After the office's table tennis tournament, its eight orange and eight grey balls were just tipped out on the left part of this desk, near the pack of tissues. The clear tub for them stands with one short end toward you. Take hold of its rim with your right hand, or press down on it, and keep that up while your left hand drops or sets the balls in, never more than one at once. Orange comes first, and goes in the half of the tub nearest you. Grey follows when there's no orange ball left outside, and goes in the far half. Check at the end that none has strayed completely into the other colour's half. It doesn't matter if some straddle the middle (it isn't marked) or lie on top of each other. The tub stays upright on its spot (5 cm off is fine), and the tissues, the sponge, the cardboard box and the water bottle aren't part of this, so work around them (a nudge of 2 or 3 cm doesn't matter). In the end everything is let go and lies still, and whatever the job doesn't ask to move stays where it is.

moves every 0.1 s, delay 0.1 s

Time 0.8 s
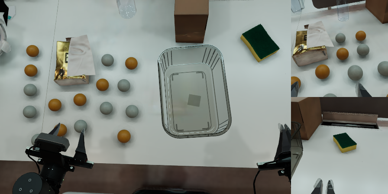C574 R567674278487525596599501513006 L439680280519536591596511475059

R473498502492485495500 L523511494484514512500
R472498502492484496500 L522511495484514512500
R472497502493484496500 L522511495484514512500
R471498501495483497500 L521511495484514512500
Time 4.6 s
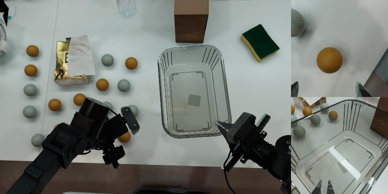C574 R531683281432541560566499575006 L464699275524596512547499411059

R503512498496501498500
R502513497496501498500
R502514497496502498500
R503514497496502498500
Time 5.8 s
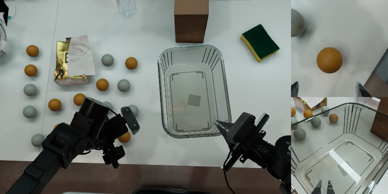C574 R530683281430538561565498576006 L464699275524596512547499411059

R504518496494502497500
R505518496494502497500 L504507505
R505519496494502497500 L509513510
R505519495493502497500 L509520510
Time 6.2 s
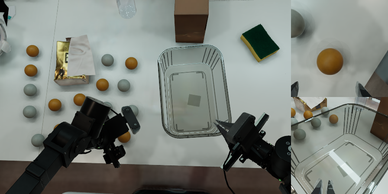C574 R530683281430537561565498576006 L465701275524597511546499411059

R504518495493502497500 L507524507
R504518495493502497500 L505523504
R505518496493502497500 L504518503
R505519496493502496500 L503513503
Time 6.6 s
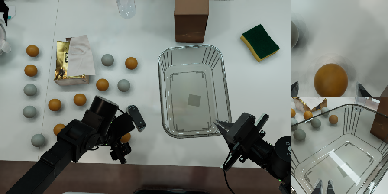C574 R530683281430537561565498576006 L467708278524596511546499411059

R505519495493502496500 L502511502
R505518495493502496500 L501507501500500500467
R505518495493502497500 L500503500500500500467
R505519495493502497500 L500502500500500500480
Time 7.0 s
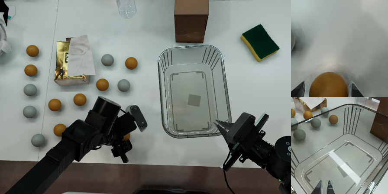C574 R530683281430537561565498576006 L468711278524596512546499411039

R505519495494502497500 L500502499500500500492
R505519495493502496500 L500502499500500500492
R505519495493502496500 L500502499500500500492
R505519495493502496500
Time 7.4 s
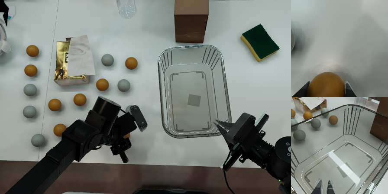C574 R530683281430537561565498576006 L468711278524596512546499411033

R505519495493502496500
R505519495493502497500
R505519495493502497500
R505519495493502496500
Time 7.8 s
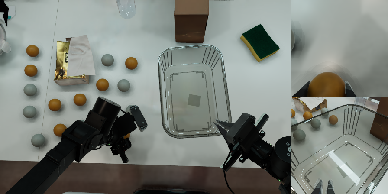C574 R530683281430537562565498576006 L468712278524596512546499411033

R505519495493502496500
R505519495493502496500
R505519495492502496500
R505519495492502497500 L501490500498501500490
R505519495493502497500 L502480500497503500490
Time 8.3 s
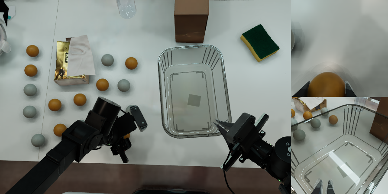C574 R530683281430537562566498575006 L468711278524596512546499411033

R505519495493501497500 L506462501496506499490
R505519495493501496500 L509451501495508498490
R504519495493501496500 L516444500493510497490
R504519495493501496500 L522444498491511497490
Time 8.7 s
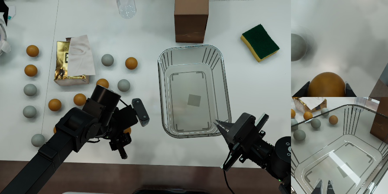C574 R530683281430537561565498576006 L471697280527596506540494408033

R505519495493502496500 L532449498490512496490
R505519495493502496500 L538453499490512495490
R505519495493502496500 L541466501491511495490
R505519495493502496500 L541476502492510495490
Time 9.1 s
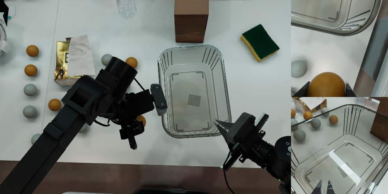C574 R530683281430537561565498576006 L485679282532594491525483405033

R505519495493502496500 L536487503494508496490
R505519495493502496500 L530492503495506497490
R505519495493502496500 L522495503497505497490
R505519495493502496500 L518497502498504497490
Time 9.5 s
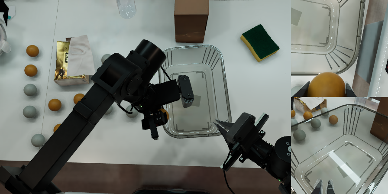C574 R530683281430537561565498576006 L499675284534592482515475404033

R505519495493502497500 L510496501499502498490
R505519495493502497500 L504495499
R505519495493502496500 L500495498
R505519495493501496500 L500495498
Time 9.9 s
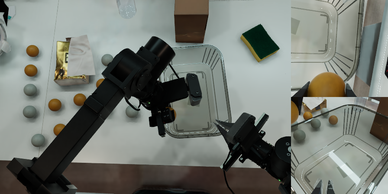C574 R530683281430537562566498576006 L502675285535591480513474404033

R505519495493502496500 L500495498
R505519495493501496500 L500495498
R505519495493502496500 L500495499
R505519495493501497500 L500496499
R505519495493502497500 L500497500
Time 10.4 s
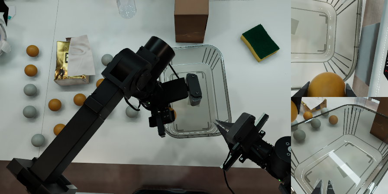C574 R530683281430537561565498576006 L502675284535591479513473405033

R504519494493501496500
R505519495493502496500
R505519495493502496500
R505519495493502496500
R505520495493502496500 L507507501499503499490
R505520495493502496500 L515514501498505497490
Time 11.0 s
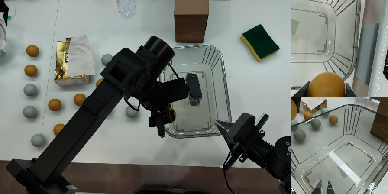C574 R530683281430537561565498576006 L502674285536591479512473404033

R505519495493502496500 L527527503496508495490
R505519495493502496500 L535535505495510494490
R505519495493502496500 L536537506496510493490
R505519495493502496500 L534535504496509492490
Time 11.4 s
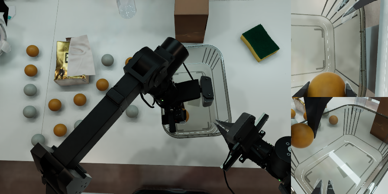C574 R530683281430537561565498576006 L512684285538588471501468405033

R505519495493502496500 L529530503497507492490
R505520495493502496500 L524527501497507493490
R505520495493502496500 L519522500497506494490
R505519495493502496500 L516519498498505494490
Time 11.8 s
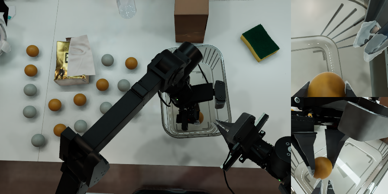C574 R530683281430537561565498576006 L522695286542583463489464407033

R505519495493502496500 L512516497498504495490
R505519495493502496500 L511514496498504496490
R505519495493502496500 L508514495498504497490
R505519495493502496500 L507512496498503497490
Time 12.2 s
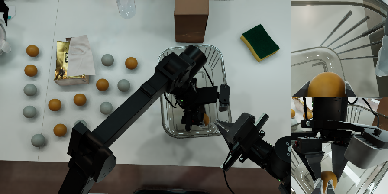C574 R530683281430537562566498576006 L526701285545579459482463409033

R505519495493502497500 L504507497498502497514
R505519495493502497500 L502505498499501499514
R505519495493502496500 L501504499499500500509
R505519495493501496500 L500504499
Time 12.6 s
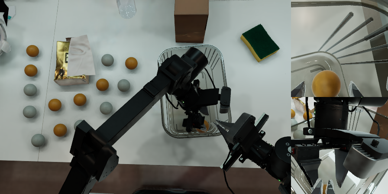C574 R530683281430536562566498575006 L527702284546578457479462410045

R505519495493502496500 L500504499
R505519495493501496500 L500503499
R505519495492502496500 L500502499
R504519494492501497500
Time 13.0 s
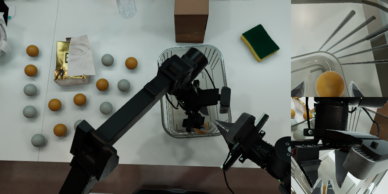C574 R530683281430537562566498576006 L527703284546578457479462410046

R505519495493502497500
R505519495493501497500
R505519495493501496500
R504519494493501496500
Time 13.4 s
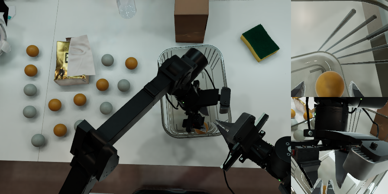C574 R530683281430537561565498576006 L527703284546577457479462410046

R505519494493502496500
R505519495493502496500
R505520495493502496500
R505520495493502496500 L496492505502498501500
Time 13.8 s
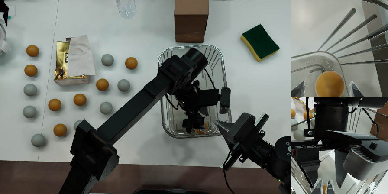C574 R530683281430537561565498576006 L527703284546577457479462410046

R505519495493502496500 L491485509504496502500
R505519495493502496500 L482470518508491503500
R505520495493502496500 L474459525512488505500
R505520495493502496500 L467455531513485506512
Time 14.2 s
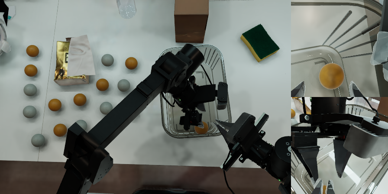C574 R530683281430537561565498576006 L524696288547580464486466407046

R505519495493502497500 L463457533513484506512
R505519495493502496500 L459462537512484506507
R505519495493502496500 L456467539511484507500
R505519495493502496500 L451478540508484507500
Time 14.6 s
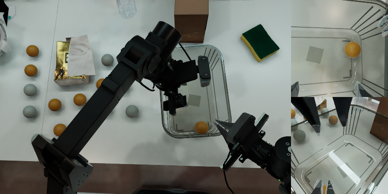C574 R530683281430537562566498576006 L511681301548587486507480402057

R505519495493502496500 L448484539506484507500
R505519495493502496500 L446493540505484508500
R505519495493502496500 L447501539503485509500
R505520495493502496500 L448516537501484509500
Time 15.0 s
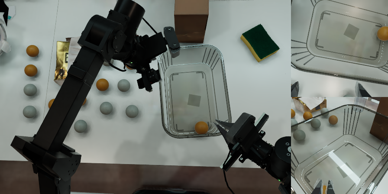C574 R530683281430537562566498575006 L492676317542591502528489405058

R505520495493502497500 L449524535501483510500
R505519495493502497500 L459530531502482510500
R505519495492502496500 L467536526502482509500
R505519495492501496500 L480533518502485507500
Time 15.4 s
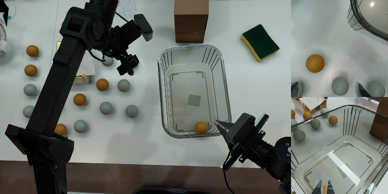C574 R530683281430536562566498575006 L475686329531595509549492413058

R505520495493501496500 L487527514503487506500
R505519494493501497500 L492520510504490505500
R505519494493501497500 L495515507504492505500
R505519494493501496500 L497504506504495503500
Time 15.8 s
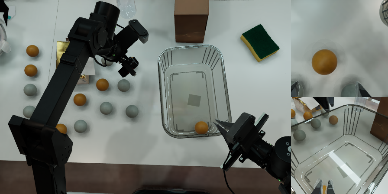C574 R530683281430537561565498576006 L471699332523597512561495421058

R504519495493502496500 L498497506504497502500
R504520495493502496500 L497494505503498501500
R505520495493502496500 L496494504503499502500
R506519495493502496500 L496495503503499502500
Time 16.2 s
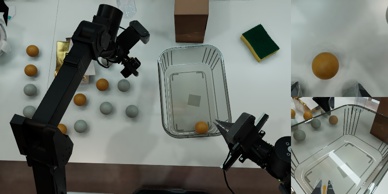C574 R530683281430537561565498576006 L471700333522597514564497423058

R506519495493502496500 L496495503503499502500
R505520495493502496500 L498496502
R505520495493502496500 L499498501
R505520495493502496500
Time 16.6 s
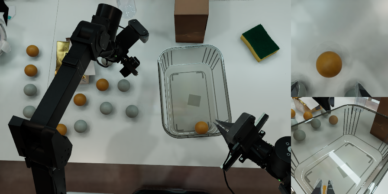C574 R530683281430537561565498576006 L471699333520597516564499423058

R506520495493502496500
R505520495493502496500
R505520495493502496500 L501509504
R506520495493502496500 L502517508
R506520495493502496500 L503524508
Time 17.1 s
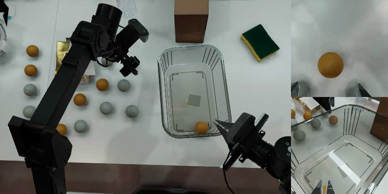C574 R530683281430537561565498576006 L471700334520596517564500423058

R505520495493502496500 L503527506
R505520495493502496500 L503522504499500499500
R506519495493502496500 L503519503
R506519495493502496500 L503515502
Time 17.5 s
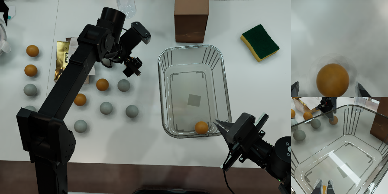C574 R530683281430537562565498576006 L471708336520596517564500423058

R505520495492502496500 L503513501
R505520495493501496500 L502509500499501500467
R505520495493502496500 L502506499499501500467
R505519494493501497500 L501505499499500500481
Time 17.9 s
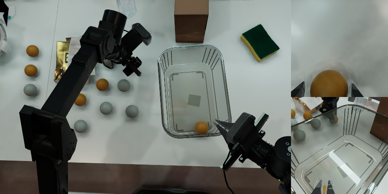C574 R530683281430537561565498576006 L472710337520596517565500424039

R505519495493502496500 L501504499499500500493
R505519494493502496500 L501504499499500500493
R505520495493502496500 L501504499499500500493
R505520495493502496500 L501504499
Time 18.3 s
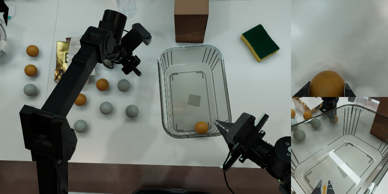C574 R530683281430537562565498576006 L472710337520596517565500424032

R505520495493502496500 L501504499
R506520495492502496500 L501504499
R506520495493502496500 L501503499
R505520495493502496500 L501502500
R505520495493502497500 L501502500
R506520495493502496500 L500502499
R505519495492502496500 L500502499
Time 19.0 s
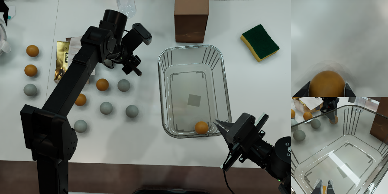C574 R530683281430536562565498576006 L472711337520596517565500424032

R505520495492501496500 L500502499
R505520495492502496500 L500491497499503499490
R505519494493501497500 L500480496499505499490
R506519495493502496500 L503461491499509498490
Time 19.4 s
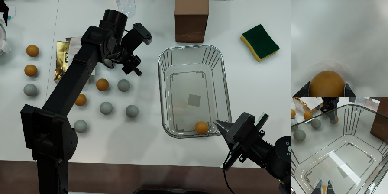C574 R530683281430537561565498576006 L472710336521597516564499423032

R505519494493502496500 L506444489501511497490
R505520494493502496500 L515437480501514496490
R505520495493502496500 L523435472501517495490
R505520495493502496500 L532445462500518495490
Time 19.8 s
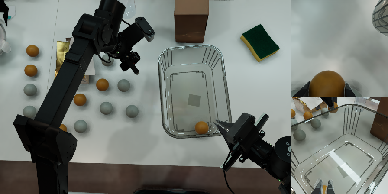C574 R530683281430537561565498576006 L476693332526596512552496415032

R505520495493502496500 L535454457499517496490
R505520495493502496500 L540464454498515497490
R506520495493502496500 L542471453498513497490
R506520495493502496500 L543481451496511498490
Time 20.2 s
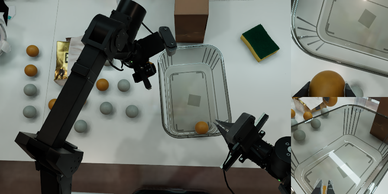C574 R530683281430537562565498576006 L491679316531595503532492406032

R505520495492502496500 L542488451494509499490
R505520495492501496500 L539506453490506501490
R505520495493502497500 L536519455488505502490
R505520494493501497500 L526533466487503504490
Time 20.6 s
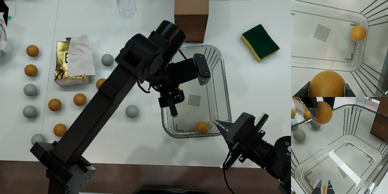C574 R530683281430537561565498576006 L508679297530595490520483404032

R505520495493502496500 L519538476488501504490
R505520494492502496500 L511535488490500503490
R506520495492502496500 L506531493492500502490
R506519495492502496500 L503524496494500501490
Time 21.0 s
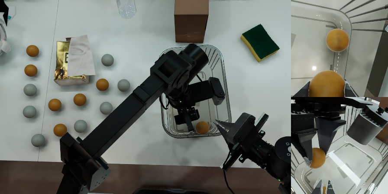C574 R530683281430536561565498576006 L515695287523594474519469407032

R505519495493502496500 L503519497496500500490
R505520494493502496500 L502514499497501499490
R505520495493502496500 L501511500497501499490
R506520495493502496500 L500508500497500500490
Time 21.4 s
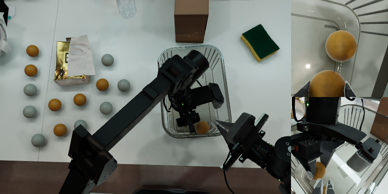C574 R530683281430537561565498576006 L515705286521592468520464409032

R506520495493502496500 L500507500
R505520495493502496500 L500500501499500499514
R505520494493502496500 L500496501500500499514
R506520495493502496500 L500494501500500499510
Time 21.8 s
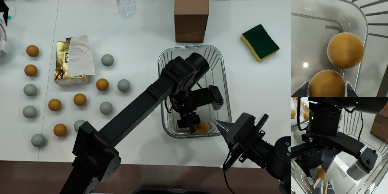C574 R530683281430536561565498576006 L516709286520592466520462410040

R506520495492502496500 L500494501
R505520495492502496500 L499494501
R505520495493501496500 L499494501
R505521495493502496500 L499494501
